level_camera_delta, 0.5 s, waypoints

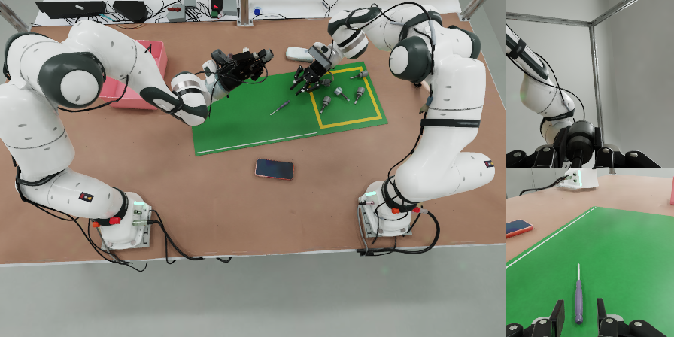R 202 956 689, -73 41 -55, -60 -1 80, 34. L 46 653 601, 82 -54 17, -53 -84 -11, 30. Camera 1018, 1 95 31, 100 -1 0

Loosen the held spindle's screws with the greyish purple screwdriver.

R507504501500496498499 L500500500500501500471
